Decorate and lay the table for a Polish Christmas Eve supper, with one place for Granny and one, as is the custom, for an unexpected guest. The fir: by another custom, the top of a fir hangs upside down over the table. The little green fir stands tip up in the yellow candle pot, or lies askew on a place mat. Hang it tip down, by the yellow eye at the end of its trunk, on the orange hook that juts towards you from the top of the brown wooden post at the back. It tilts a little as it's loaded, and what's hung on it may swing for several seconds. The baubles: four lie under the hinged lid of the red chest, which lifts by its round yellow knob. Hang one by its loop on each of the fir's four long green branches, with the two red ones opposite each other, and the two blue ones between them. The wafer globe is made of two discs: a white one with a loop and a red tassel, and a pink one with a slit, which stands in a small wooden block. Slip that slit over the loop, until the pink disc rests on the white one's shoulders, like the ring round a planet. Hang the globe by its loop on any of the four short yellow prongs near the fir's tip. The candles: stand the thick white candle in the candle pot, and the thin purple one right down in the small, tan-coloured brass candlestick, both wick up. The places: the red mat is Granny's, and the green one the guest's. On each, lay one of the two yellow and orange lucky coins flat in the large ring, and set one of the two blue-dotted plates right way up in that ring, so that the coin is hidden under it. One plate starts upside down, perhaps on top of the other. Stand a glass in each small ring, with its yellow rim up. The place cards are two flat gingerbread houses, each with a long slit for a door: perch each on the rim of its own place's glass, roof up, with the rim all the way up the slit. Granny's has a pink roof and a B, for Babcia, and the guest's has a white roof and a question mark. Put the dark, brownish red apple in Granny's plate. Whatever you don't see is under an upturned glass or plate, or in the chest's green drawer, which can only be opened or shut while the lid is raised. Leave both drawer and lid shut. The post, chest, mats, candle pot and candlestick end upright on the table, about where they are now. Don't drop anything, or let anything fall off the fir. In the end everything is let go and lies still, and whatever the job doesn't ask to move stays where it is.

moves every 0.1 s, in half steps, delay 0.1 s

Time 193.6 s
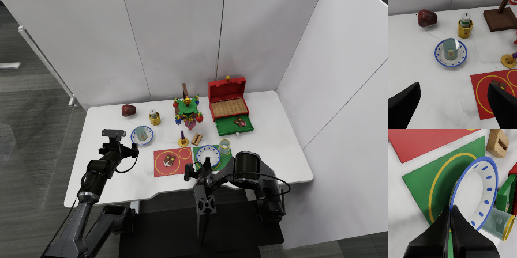C557 R512742351511571570513429569006 L427690354501571570600500499082

R500502498500500500510
hold
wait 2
R498484490 L518526507496506498500
R497472476 L537550514492514496500
R502450466498504502500 L571588517488526493494
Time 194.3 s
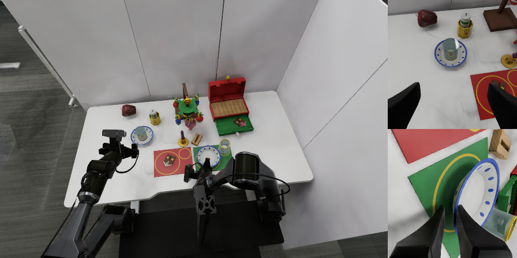C557 R511742349510571569513430570016 L429692354502571570600500497082

R506434462496510504500 L597620518486534491494
R542418498485530517500 L610638507490538494491
R572408535475550531500 L612640499496536496494
R594400556470558547500 L609634489508534500490
R604404557472558555500 L607630485516532503493
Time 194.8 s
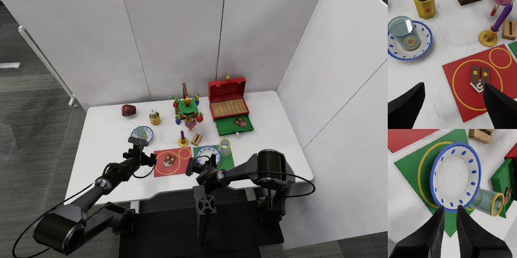C557 R519725350512580559539442571016 L450720355523575562596495471067

R586420540480546553500 L579598488518520505500
R569434527488536548500 L556568493514512501500
R537460514495518530500 L532532499508504498500
R512480505497508516500 L514518499
R500492502500500508500 L504510496
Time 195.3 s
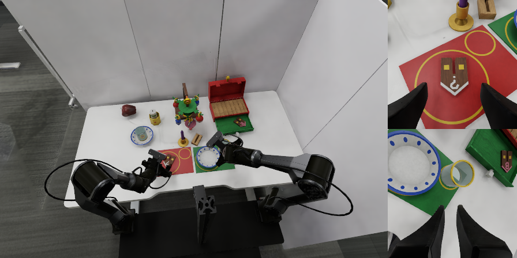C557 R533713356504587549568461562016 L462734353528570565592500460064

R496494502 L500510496
R496494502 L498510496
R496494502 L498510496
R498496502 L498506496
L498504498
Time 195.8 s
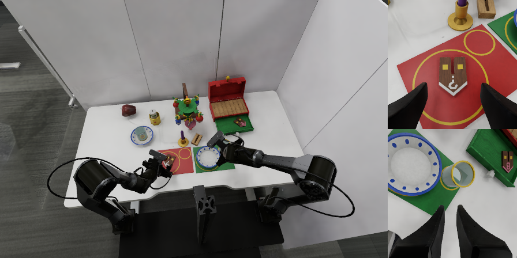C557 R533712356502587549569463562016 L462734353528571565592500461064

hold
hold
hold
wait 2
L504506510500498500500
L507512518500494500500
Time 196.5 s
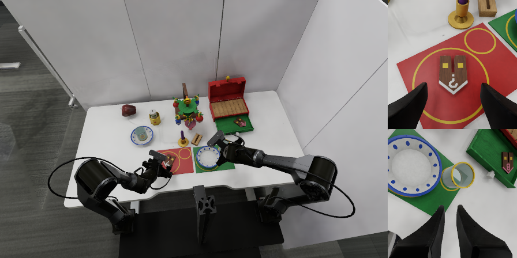C557 R533712356501587550569463562016 L462735353527572564592500461064

L511516527500494500500
L516516535502494498500
L518514535
L517514533
L515512529
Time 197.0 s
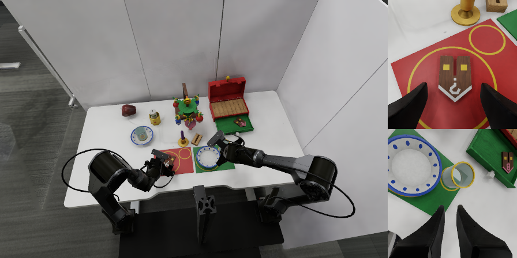C557 R533712356502587550569463562016 L463741356524573564593501464064

L513512525
L511508521
L511506519
L509500514
L509496512
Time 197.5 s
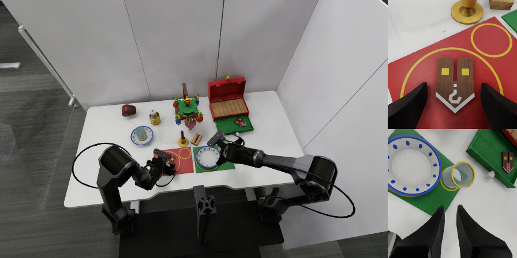C557 R533712356502587550569463562016 L464744359524573564593500464064

L508494510
L508494510
L506494510
L508494510
L506496508
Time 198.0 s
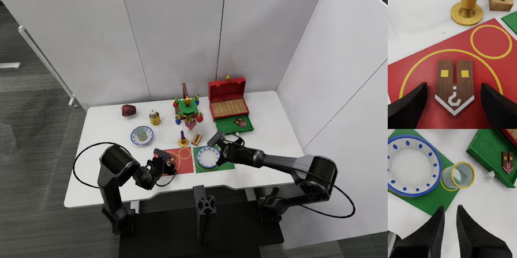C557 R533712356502587550569463562016 L465744359525572565593500464064

L504498506
hold
hold
hold
hold
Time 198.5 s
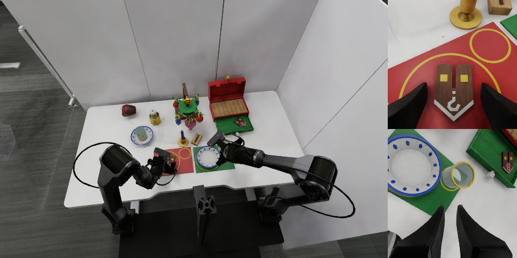C557 R533712356502587550569463562016 L465743360525572565593500464064

L500500500500500500460
L500500500500500500460
L500500500500500500460
L500500500500500500460
L500500500500500500460
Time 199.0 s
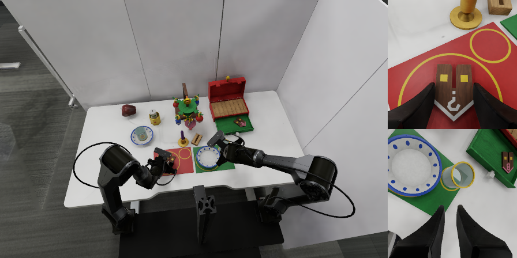C557 R533712356502587550569463562016 L465743360525572565593500464045

L500500500500500500460
R518490505498510510500 L500480500
R538480510497518522500 L498460500
R569454515502532542500 L506442500493486486490
R591434518507542558500 L510434502483472471490
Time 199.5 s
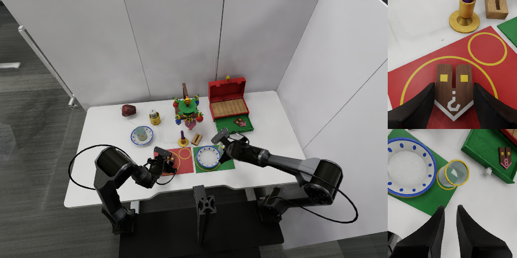C557 R539708358497587549579472555016 L466739360526571565594498465045

R597418518521546563500 L526444503470458455490
R593412516533546560500 L538458504460450444490
R570428511532534543500 L554466502453446440490
R548446508527524527500 L566466499449448438490
R522470505515510515500 L582462498445450437490
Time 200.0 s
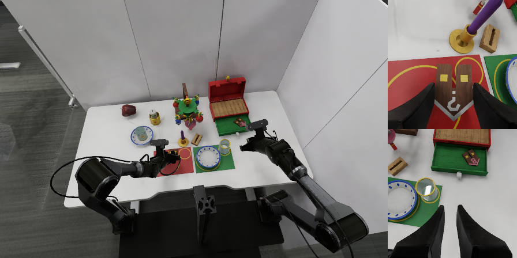C557 R558692361484572568597499524016 L475729364532577555590456509045

R506486502508504506500 L592458494441452437490
R500494502 L604456493437454439490
R498496502 L613458489434456443490
R498496502 L617464487428456447490
R498496502 L619466485426458453490
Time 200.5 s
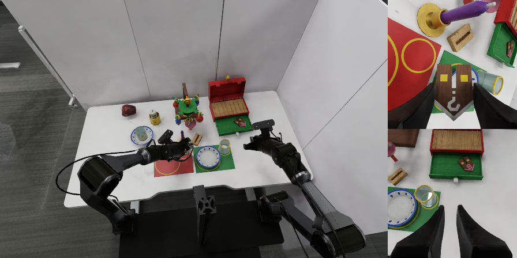C557 R558691361483571569597501523016 L494720366549579538558439554045

R498498502 L621468487424460457490
L625470486422460458490
L625480490420458462490
L623486491420456464490
L616498497419454466490
